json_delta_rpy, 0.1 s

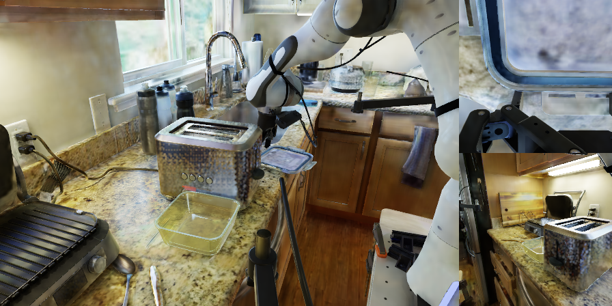R 564 -395 2, 13 -1 -99, 16 99 1, 88. Camera 180 620 482, 42 -81 -41, -89 -46 0

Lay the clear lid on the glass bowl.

{"arm": {"position": {"x": -0.4, "y": -0.2, "z": -0.1}, "rotation": {"roll": 0.1, "pitch": -0.2, "yaw": 0.0}, "grip": 1.00}}
